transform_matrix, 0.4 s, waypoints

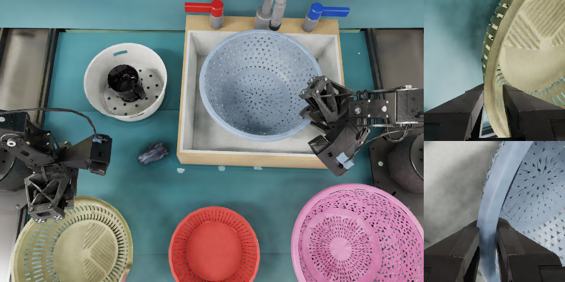R 91 -196 113, 28 40 -88, 51 71 48, 6. L -88 284 87, -44 -6 -90, -88 -16 44, 12. Camera -129 3 677, 28 0 -96, 0 -100 0
right matrix: -0.813 0.512 0.276 0.091 0.582 0.710 0.397 -0.196 0.007 0.483 -0.875 0.113; gripper: 0.006
left matrix: 0.170 -0.882 -0.439 -0.088 -0.985 -0.161 -0.059 0.284 -0.019 0.443 -0.897 0.087; gripper: 0.012

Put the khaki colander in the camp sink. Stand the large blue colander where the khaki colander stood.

right matrix: -0.815 0.506 0.283 0.090 0.580 0.704 0.410 -0.192 0.008 0.498 -0.867 0.117; gripper: 0.000
left matrix: 0.179 -0.881 -0.438 -0.088 -0.984 -0.162 -0.075 0.281 -0.005 0.445 -0.896 0.090; gripper: 0.000
